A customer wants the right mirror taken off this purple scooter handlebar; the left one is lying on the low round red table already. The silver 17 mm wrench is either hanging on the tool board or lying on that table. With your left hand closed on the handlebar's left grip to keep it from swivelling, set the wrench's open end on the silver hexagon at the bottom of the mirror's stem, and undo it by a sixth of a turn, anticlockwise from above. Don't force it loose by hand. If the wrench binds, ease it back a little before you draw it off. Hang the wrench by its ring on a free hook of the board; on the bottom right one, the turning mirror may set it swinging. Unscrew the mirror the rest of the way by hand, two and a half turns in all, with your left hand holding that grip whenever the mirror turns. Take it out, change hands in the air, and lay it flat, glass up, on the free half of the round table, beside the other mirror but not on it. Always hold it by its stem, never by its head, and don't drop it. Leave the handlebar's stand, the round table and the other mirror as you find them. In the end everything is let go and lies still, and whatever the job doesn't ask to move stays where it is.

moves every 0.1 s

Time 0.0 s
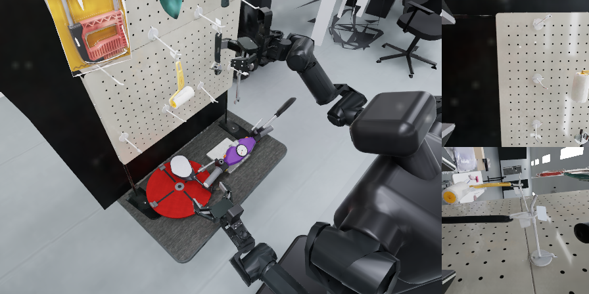C553 R498626440407492465464502593107e613670421 L485712368441482579579505561107e569702263

R511501503 L501503502497502503500
R522502506 L502507503493504505500
R541505513500500500490 L504514507486507511491e468496479
R554507515500500500490 L506518509481510516491e458493474
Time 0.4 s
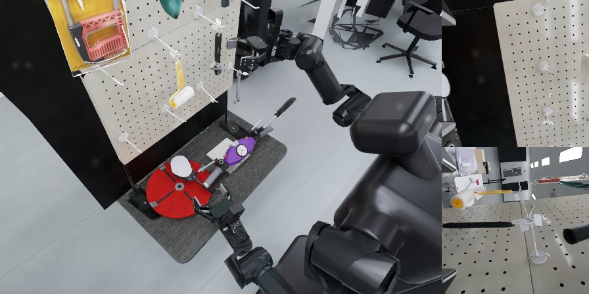C553 R507626442407492463463502593105e618671422 L486715369446486583581518556105e564702259

R546516513518512501465 L507521511478513518486
R531524507536522502471 L508522512478513517491
R522532496544522500464 L507521512478513517488
R519537494545522498478 L506520511478513518492
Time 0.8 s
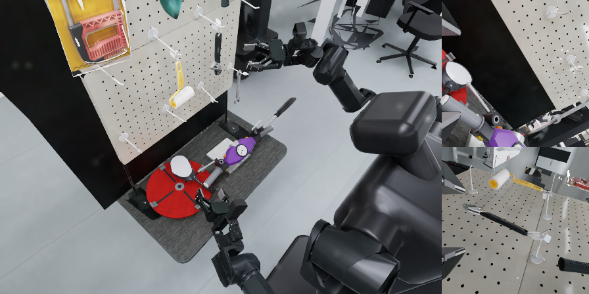C553 R522632447401500488489460591067e639679420 L489725374465504593580553528089e551699253

R518537492546520494487 L506519511478512518488
R518537491546519491500 L507519511478512518491
R518535492546517487500 L507517512480512517488
R517537490545515483500 L506517511481512516492
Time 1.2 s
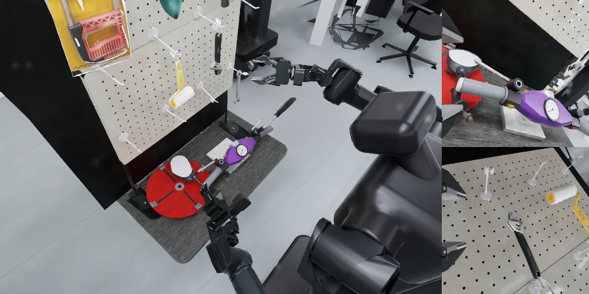C553 R530646447404508526502407537054e661674420 L492735378478530593562577489074e540697253

R514535496546513481500 L505514509485510513492
R509535498545512479500 L504510508488507510495
R503534506545512477500 L503507505492504506500
R498534509545511476500 L502502504496503504500
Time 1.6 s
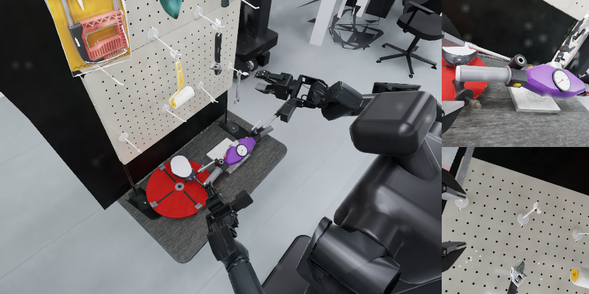C553 R534657448413510548479404481054e665667424 L493739380482541589551581473068e535696255

R496535517545511473500 L500502501498502502500
R494536517543510470500
R495532518540510470500
R495528518539509470500
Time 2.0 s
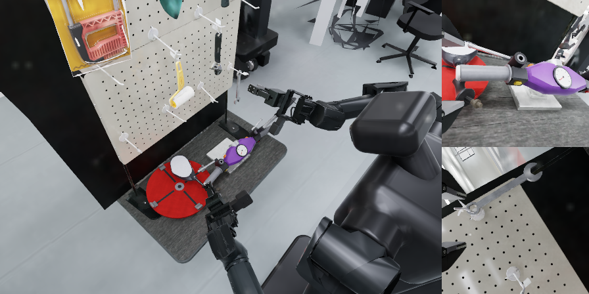C553 R533672456427506569436458436054e657666427 L493740381482542589549582471067e534695255

R495523515532508475500
R496519513526507479500
R497512507517504486500
R498507504510502492500
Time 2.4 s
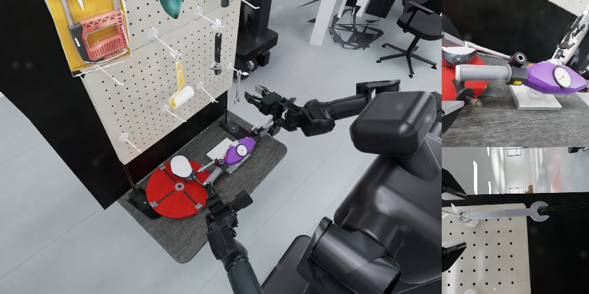C553 R532679460435501576424499435054e652666428 L493740381483543589549582470067e534695255

R498503502504501497500
hold
hold
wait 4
R497500506500499500500
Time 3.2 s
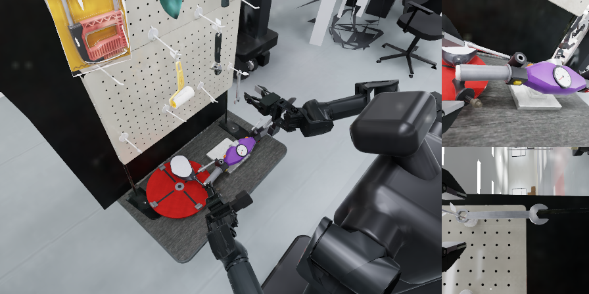C553 R531680461435501576424502435054e651666428 L493740381483543589549582470067e534695255

R494500512501498500500
R489499525501496500492
R484499534500495500492
R484497534501496500487
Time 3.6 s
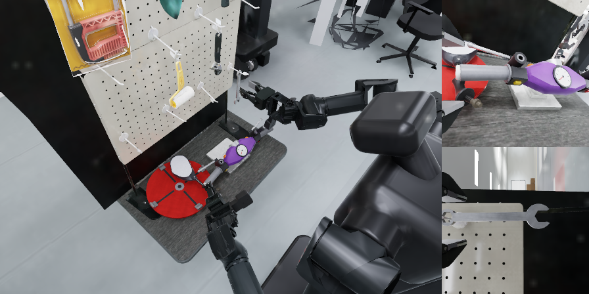C553 R526681471430501571429503430046e649665429 L493740381483543589549582470067e534695255

R483498527501495500491
R485499520500495501489
R488498516500496501493
R492498510500498500494
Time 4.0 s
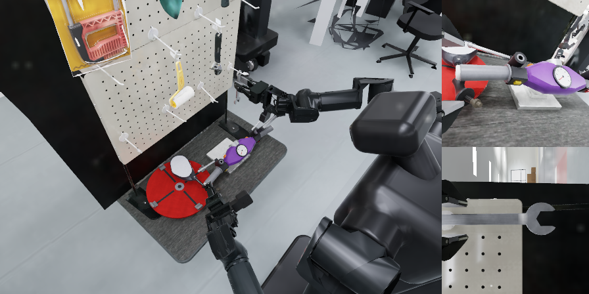C553 R520681478425501566434503425035e645665429 L493740381483543589549582470067e534695255

R495498507
R497498503500499500466
R499499501500499500467
R501499501500500500479
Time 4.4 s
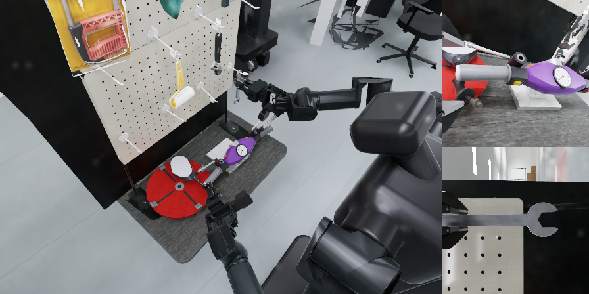C553 R519681479424501565435502424014e644665430 L493740381483543589549582470067e534695255

R501499501500500500487
R501499501500500500487
R500499501501500500487
hold
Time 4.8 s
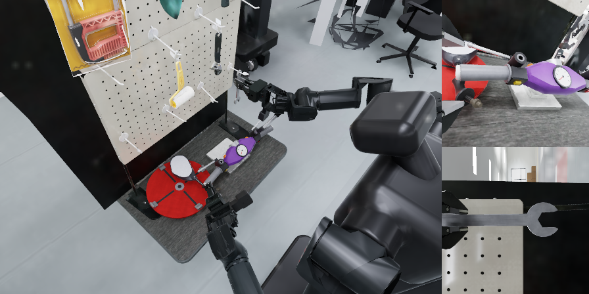C553 R520681479425501566434503425014e644664430 L493740381483543589549582470067e534695255

hold
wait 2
R501497499
R503495498499500501490
R503495498
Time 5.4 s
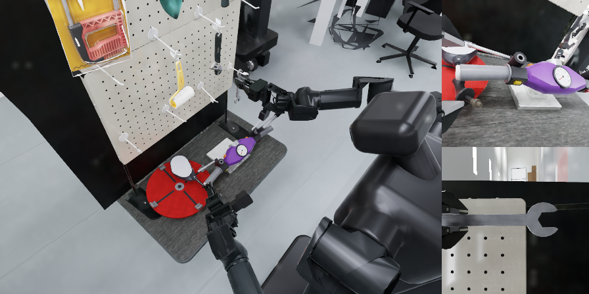C553 R520680479424500565435502424014e645664430 L493740381483543589549582470067e534695255

R504498497
R505501496
R504502496
R505502496
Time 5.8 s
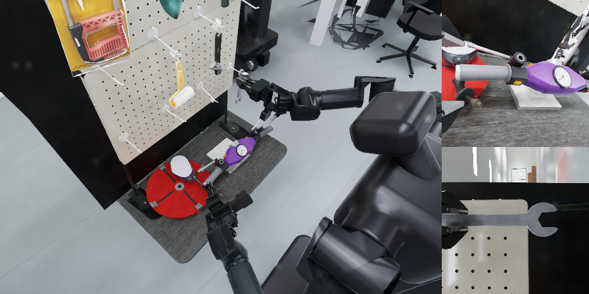C553 R521679478424500566434502424014e646664430 L493740381483543589549582470067e534695255

R506502495
R505503496
R505503495
R506503494
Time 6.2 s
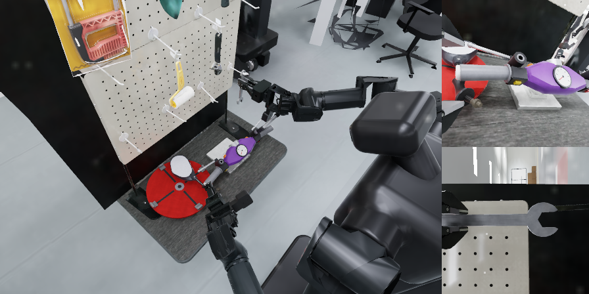C553 R523679476425500566434502425014e648663430 L493740381483543589549582470067e534695255

R505503495
R505502495
R505501494
R505502495
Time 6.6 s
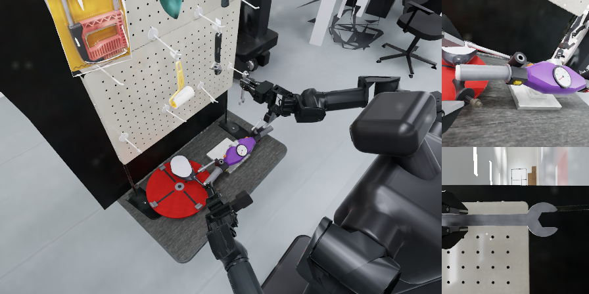C553 R525679474425500566434502425014e650663430 L493740381483543589549582470067e534695255

R505502495
R505501495
R504500496
R505500495
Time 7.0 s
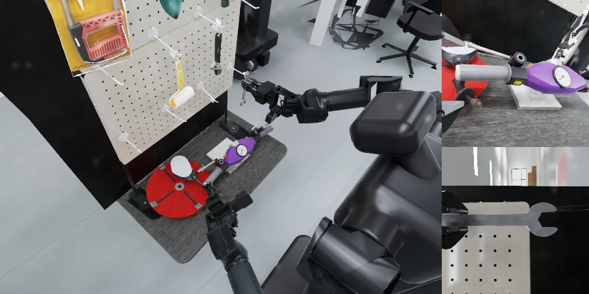C553 R527678473424500566434502425014e652662430 L493740381483543589549582470067e534695255

R506501495
R505502495
R505502495
R506502494
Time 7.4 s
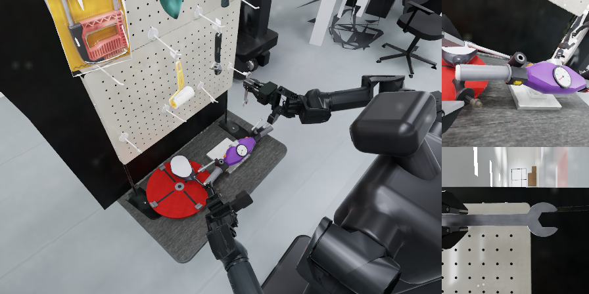C553 R528678472425500566434502425014e654662430 L493740381483543589549582470067e534695255

R505502495
R505502495
R505502495
R505503495
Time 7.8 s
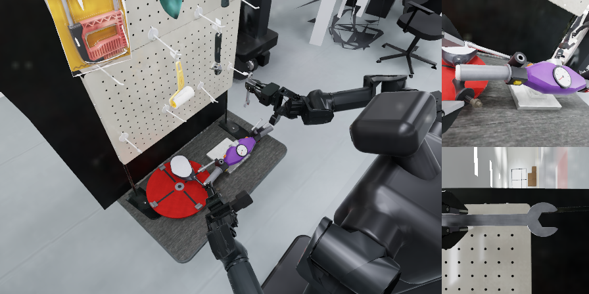C553 R530678470425500566434502425014e656661430 L493740381483543589549582470067e534695255

R503503497
R501502498
R501502499
R501502499
R501502499
R500502499
hold
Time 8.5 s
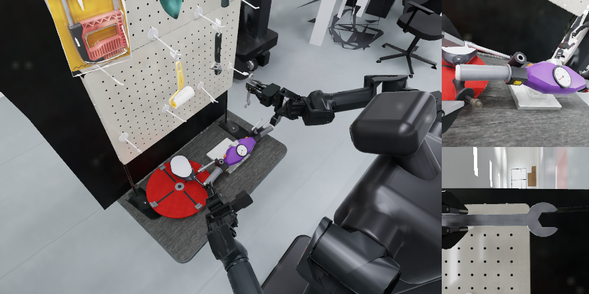C553 R531678469424500566434502424014e657661429 L493740381483543589549582470067e534695255

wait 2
R508501493
R516501486
R522511475482494506490
R524520468464487512490
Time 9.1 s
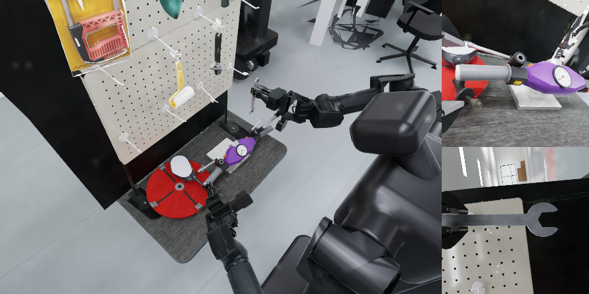C553 R537681461420507559440483422014e664659428 L493740381483543589549582470067e534695255

R527524468457487513490
R528526470455489513490
R527527468452494511490
R528529469451499507490
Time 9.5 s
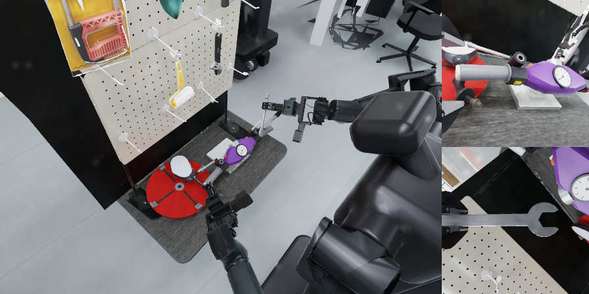C553 R547692448411525537458425449014e677652425 L493740381483543589549582470067e534695255

R525528469451503506490
R525530472452507504490
R525533473452511502490
R525534473452513500490
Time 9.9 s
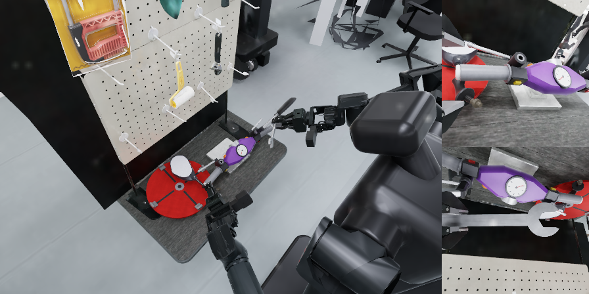C553 R557704438412540525461408509014e683646423 L493740381483543589549582470067e534695255

R524534474455519499490
R524534476457524497490
R522537476460528496490
R520537483463532495490
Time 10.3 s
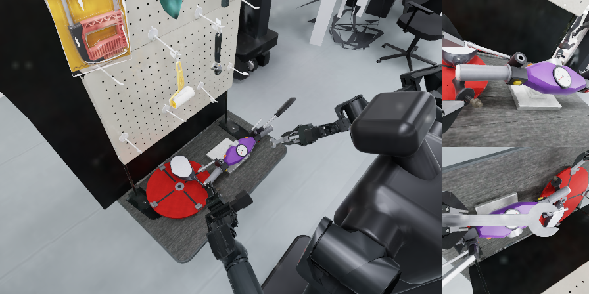C553 R569722427424561524479443580014e684647422 L493740381483543589549582470067e534695255

R516538486465534495490
R515539493467536494490
R514541499474540495490
R513540503481543494490
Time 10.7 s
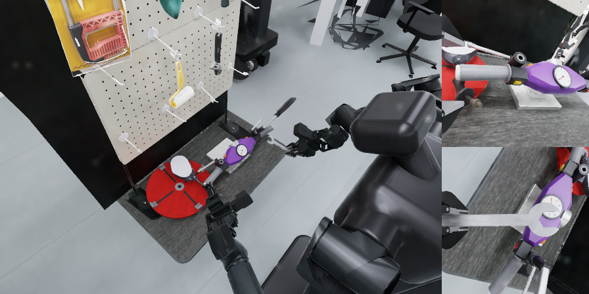C553 R576739425446578532529481594014e680657420 L493740381483543589549582470067e534695255

R510535499485537495490
R506529500488530496490
R504519501492520498490
R501511501495513499490
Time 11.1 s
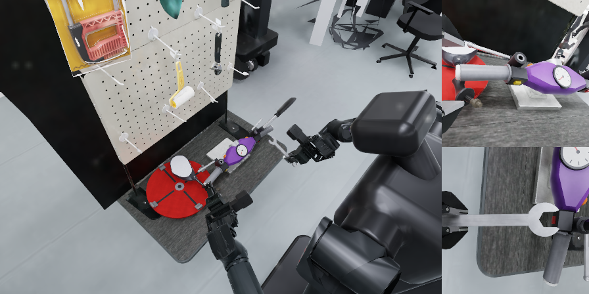C553 R579749424464586537561492579014e676669416 L493740381483543589549582470067e534695255

R500505502498506500490
R499501501
R500499502
R499499503
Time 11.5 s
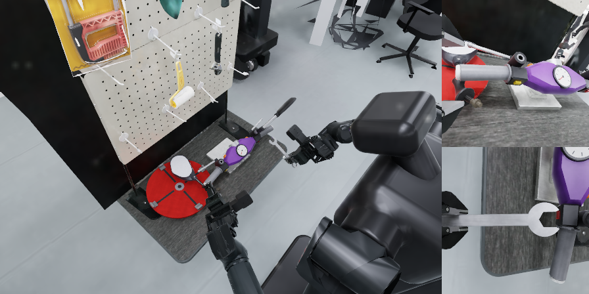C553 R579750424465586536563493577014e676670416 L493740381483543589549582470067e534695255

R499499502
R499499502
R499499502
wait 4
R497501502 L500502507
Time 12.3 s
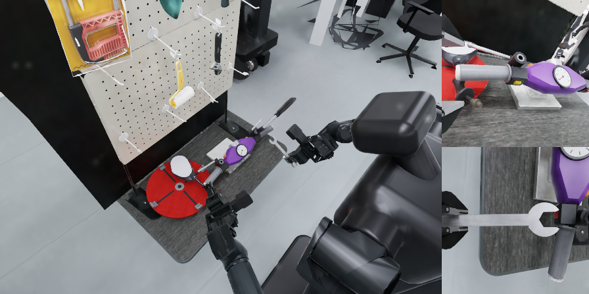C553 R579750425465586537564493577014e676670416 L493740381483543589549582470067e534695255

R495503504 L500504514
R490506509500499500490 L500507527500501500495
R486509513500498500490 L498511535501501500495
R483508515 L497510535501501500490
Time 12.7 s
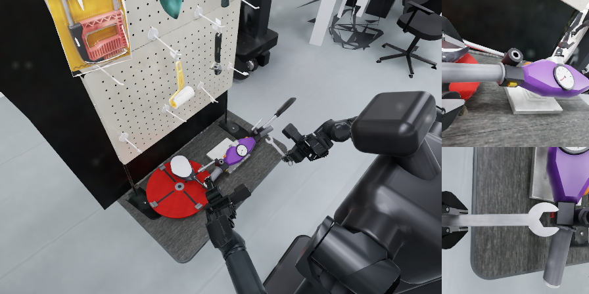C553 R575753429465586536563494578014e672672416 L493744391484543589549582470062e533698265

R483506514500498500490 L497510530500500500493
R485502511 L497508523500500500492
R488499510 L498506518501500500495
R492499505 L497504512501500500495
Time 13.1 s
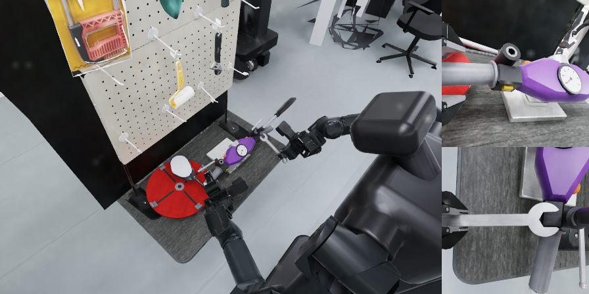C553 R570754433464586536562493578014e668675417 L492747399484542589549582470053e532699274

R495499503 L499502508
R497499501 L500501504500500500460
L501500502500500500460
L501500501500500500460
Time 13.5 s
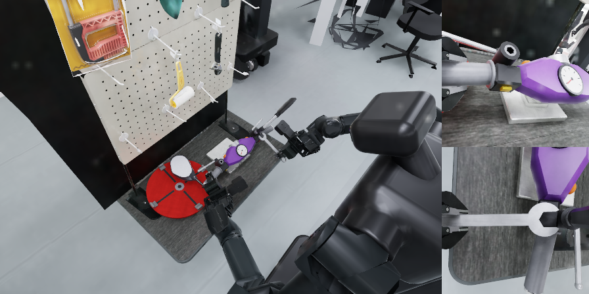C553 R569754434464586536562494578014e667675417 L491748401484542589549582470029e531699276

L500499501500500500472
L500500501500500500472
L500500501500500500472
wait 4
R498499500500501500490
R495497501499502500490
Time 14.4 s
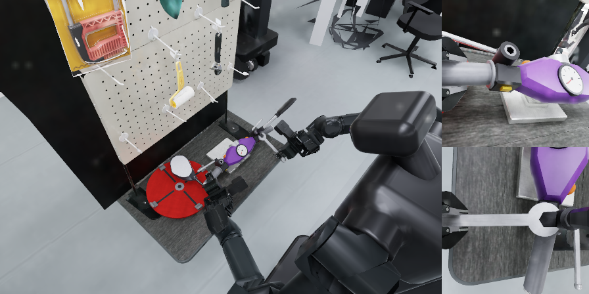C553 R568754434464587535562494578014e666675417 L491748401484542589549582470029e531699276

R494496501
R494495504
R494496505
R495496505
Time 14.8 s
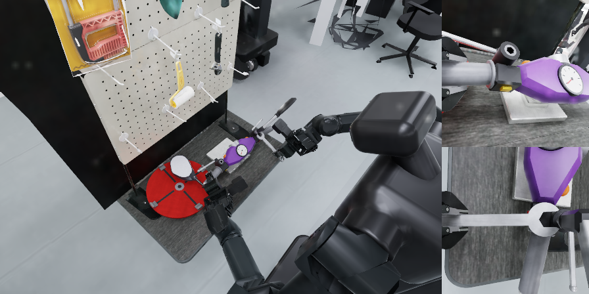C553 R566752435465587535563494578014e664676417 L491748401484542589549582470029e531699276

R495495505
R495495505
R494495505
R493495505
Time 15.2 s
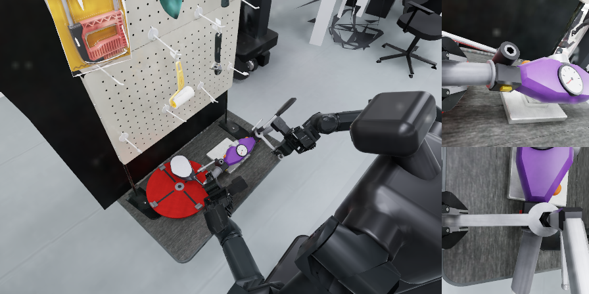C553 R565751436465587535563494578014e663676418 L491748401484542589549582470029e531699276

R494495505
R494495504
R496496503
R498498501
